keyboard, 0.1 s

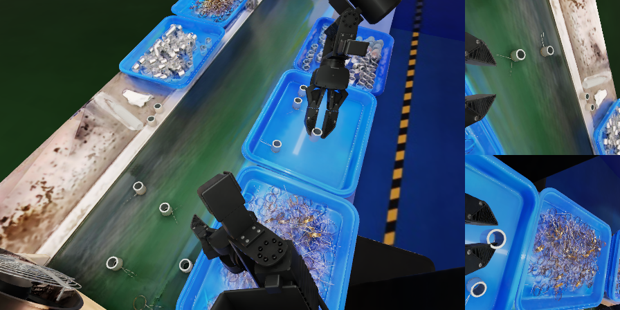R 208 499 369, -14 70 -70, -99 -3 16, 24. L -50 483 155, -46 70 55, 77 1 63, 39. Camera 596, 0 85 52, 100 0 0

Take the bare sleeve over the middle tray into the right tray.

R> d12 f2 w8 e1 x10 L> a12 f2 s6 q4
